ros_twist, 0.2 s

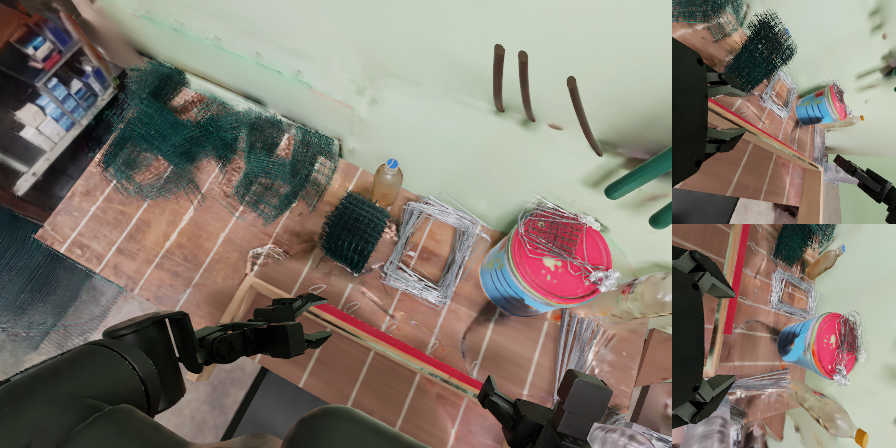R 258 -216 179, 56 12 -82, 17 -98 -2, 107. L 205 132 153, 59 -53 -61, -78 -57 -25, 51. Camera 137 65 903, 30 16 -94, 47 -88 0

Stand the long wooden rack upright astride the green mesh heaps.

right_twist: {linear: {x: 0.000, y: 0.000, z: 0.000}, angular: {x: 0.00, y: 0.00, z: 0.00}}
right_gripper: {position: 0.107}
left_twist: {linear: {x: -0.009, y: -0.083, z: -0.010}, angular: {x: 0.32, y: 0.10, z: -0.62}}
left_gripper: {position: 0.050}
